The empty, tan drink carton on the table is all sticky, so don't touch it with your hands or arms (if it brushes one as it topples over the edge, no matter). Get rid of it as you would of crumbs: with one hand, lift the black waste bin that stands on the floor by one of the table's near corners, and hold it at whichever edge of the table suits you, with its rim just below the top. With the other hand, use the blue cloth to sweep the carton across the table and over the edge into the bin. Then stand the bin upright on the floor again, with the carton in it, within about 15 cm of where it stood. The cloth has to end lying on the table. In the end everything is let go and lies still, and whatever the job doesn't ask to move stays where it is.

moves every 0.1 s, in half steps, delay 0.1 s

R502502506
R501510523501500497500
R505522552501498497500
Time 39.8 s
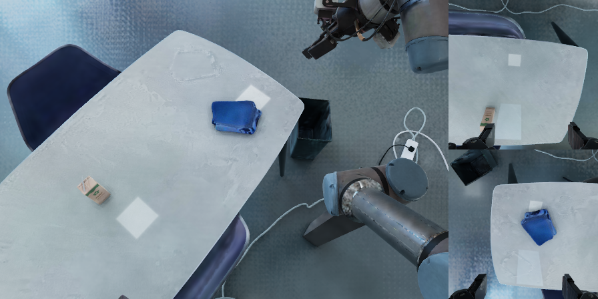C566 R554649388462588529442501419088 L446652237461588526443498418088

R508540588501496494500
R514560623502494492500
R519584657501492487500
R529610687502492484500
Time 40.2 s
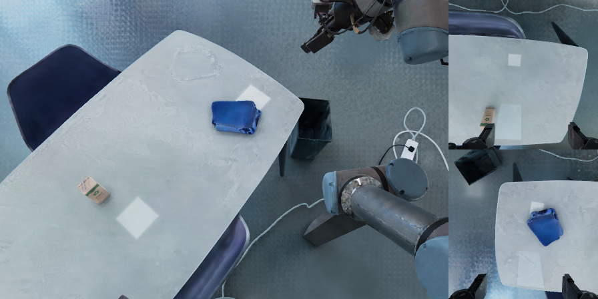C566 R554653397463589528443503418088 L446652237461588526443498418088

R538638712502490482500
R533614667503492486500
R542640678502490484500
R555668686501488483500
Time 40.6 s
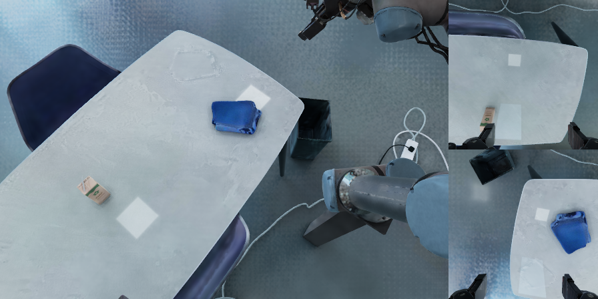C566 R558667420468591528447507416088 L446652237461588526443498418088

R547640648500490486500
R560676664499488484500
R574712667500488481500
R562676634500490486500
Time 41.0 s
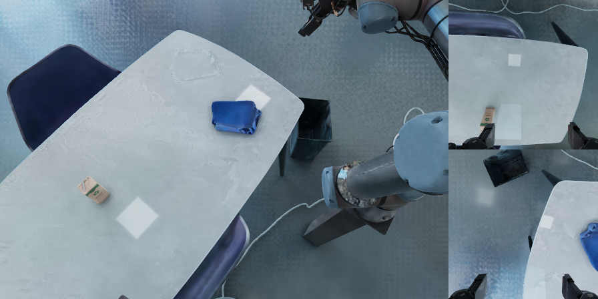C566 R564685440473592527451511413088 L446652237461588526443498418088

R577716639499488484500
R591752634498486482500
R575708604497488485500
R591748598498486482500
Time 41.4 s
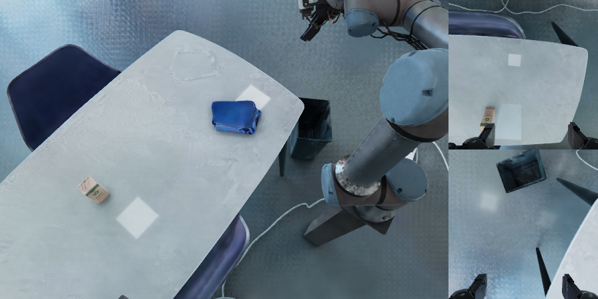C566 R573710457478594525456513411088 L446652237461588526443498418088

R569686565498488487500
R584728559497486485500
R597768546495484482500
R581724533496488486500
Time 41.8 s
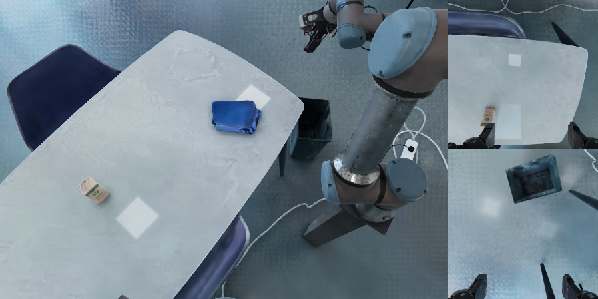C566 R582736467482596523462515409088 L446652237461588526443498418088

R592760516495486484500
R567692504495488489500
R579728486494486487500
R587756465493484486500
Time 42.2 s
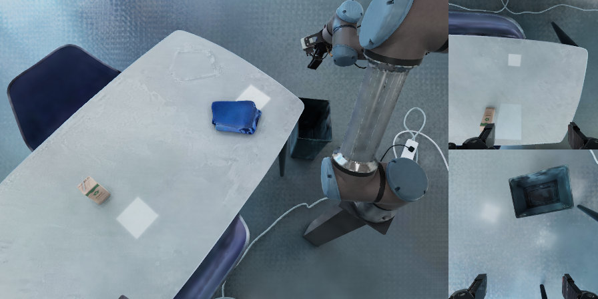C566 R592765470487597521468516406088 L446652237461588526443498418088

R571710466494486487500
R578734444493486486500
R577744421491484487500
R560694432493488490500
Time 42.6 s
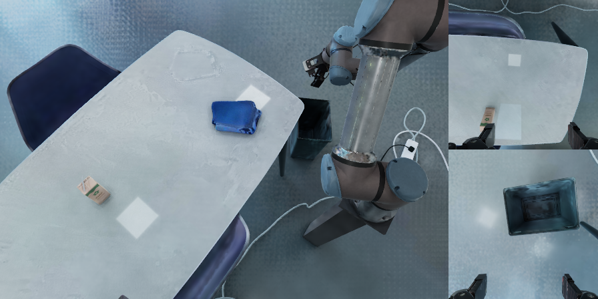C566 R601792466491598517475515404088 L446652237461588526443498418088

R561704410492486488500
R557704393491486489500
R556708375490484488500
R550704362490484488500
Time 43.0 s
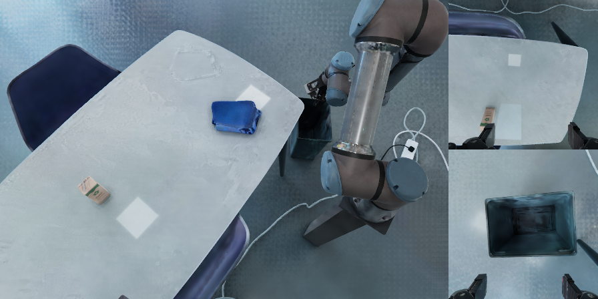C566 R609817456495599514481513403088 L446652237461588526443498418088

R544686359491484489500
R535662364492486491500
R525632378493488493500
R520602399494490494500
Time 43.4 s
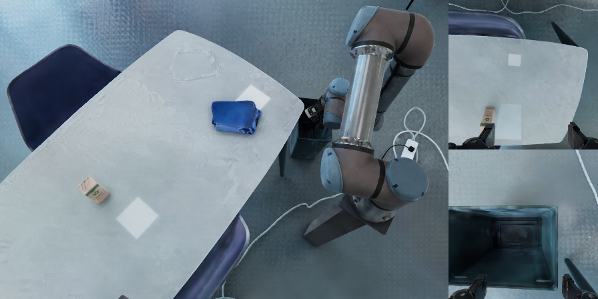C566 R615840440499600510488509401088 L446652237461588526443498418088

R513572425495492496500
R508546450496496498500
R505526471
R502514484
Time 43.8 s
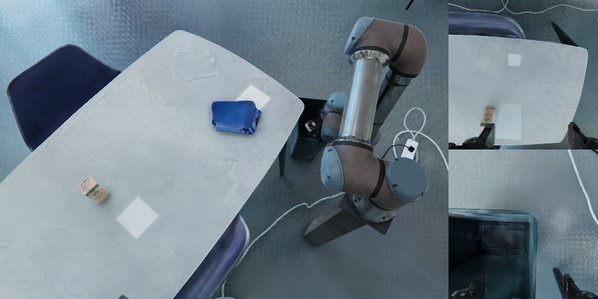C566 R616850430500600508491508401088 L446652237461588526443498418088

R500506493
R499504496
hold
hold
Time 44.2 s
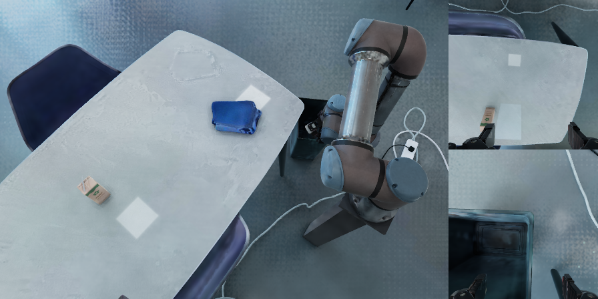C566 R616851429501600507491507401088 L446652237461588526443498418088

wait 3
L498500508
L493502533502498496500
L487504575504496492500
L480508626508494487500
L478514682512492482500
L482528735515488478500
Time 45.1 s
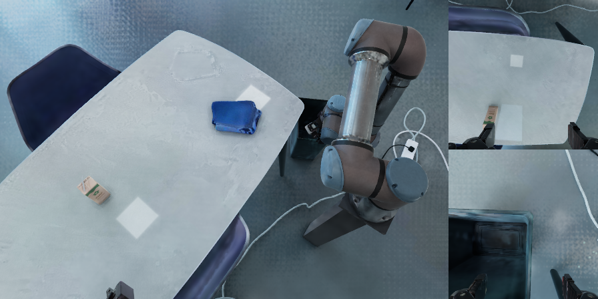C566 R616851429501600507491507401088 L445653244463589526444501417088

L493546785516486473500
L498540734512488478500
L515560763512488475500
L516548695508490483500
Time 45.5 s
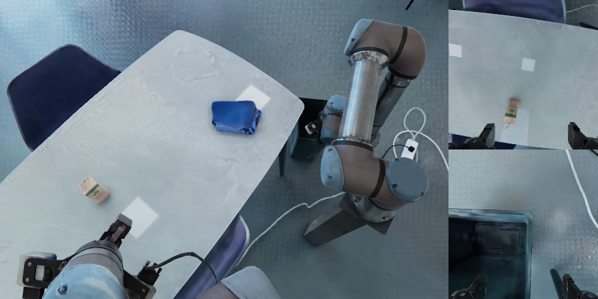C566 R616851429501600507491507401088 L443657273470591530449511415088

L535572740509488477500
L561600783509486473500
L555588737506488477500
L584618775506484472500
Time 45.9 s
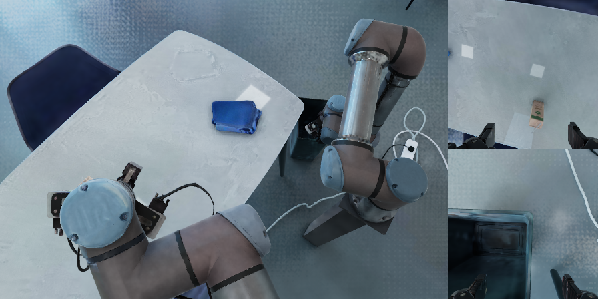C566 R616851429501600507491507401088 L446665301477592532454519413088

L568594702503488479500
L601626738502486475500
L581600679502490482500
L617636715502486477500
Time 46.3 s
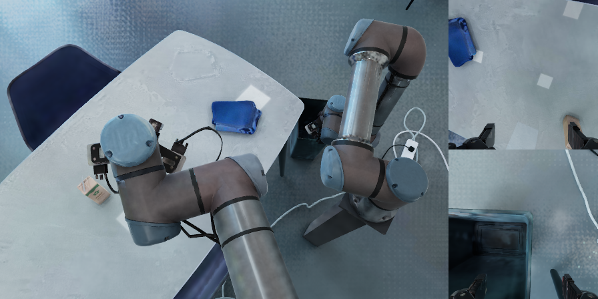C566 R616851429501600507491507401088 L455677329484593532462525411088

L593608664501490483500
L629646693498486479500
L603614646499490484500
L637650669497486481500
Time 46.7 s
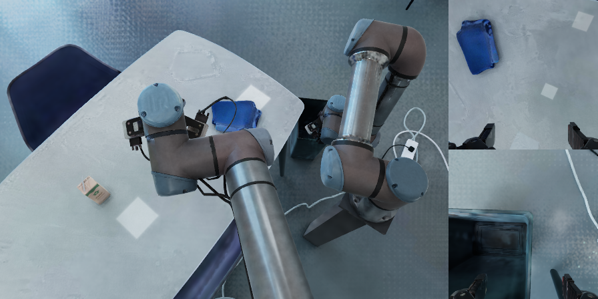C566 R616851429501600507491507401088 L468692352490594532468528409088

L607616626497490485500
L639650643497488481500
L660672646496486479500
L634642617496490483500
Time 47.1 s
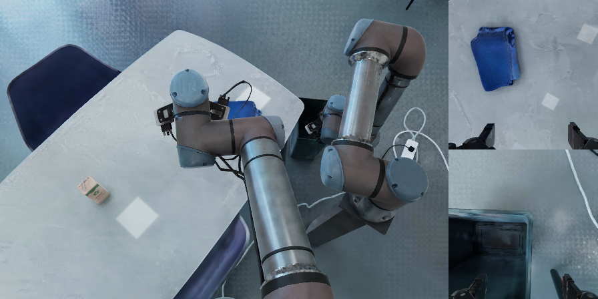C566 R616851429501600507491507401088 L482708369496595531475529408088

L646652613496488483500
L640648597495490484500
L631638584494490487500
L607614564495492489500
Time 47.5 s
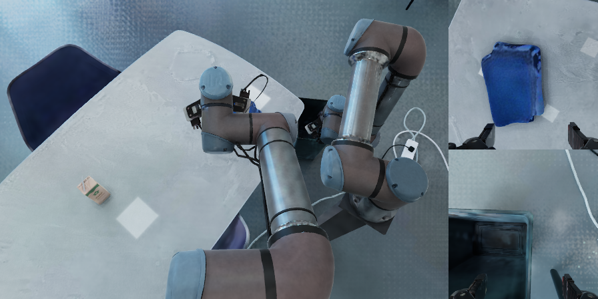C566 R616851429501600507491507401088 L499726383501596529481529406088

L573578543497494492500
L544548524497496495500
L523524513
L512512507
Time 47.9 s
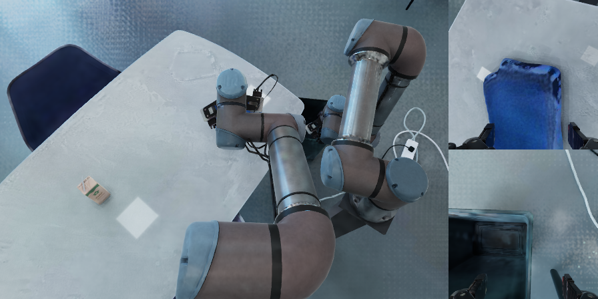C566 R616851429501600507491507401088 L509737389504596527485528405088

L507506503
L504504502
hold
hold
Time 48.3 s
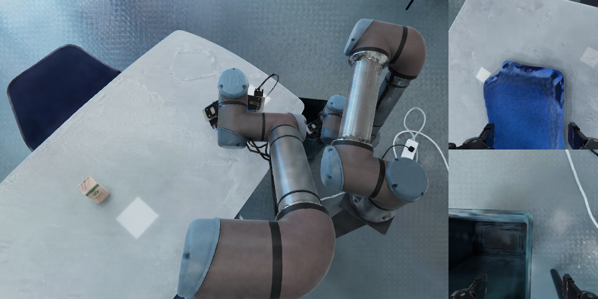C566 R616851429501600507491507401088 L510738390504596527486527405088

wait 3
R502512499 L500504500
R502524499 L500510500
R502536499 L498516501
R501538494 L498518501
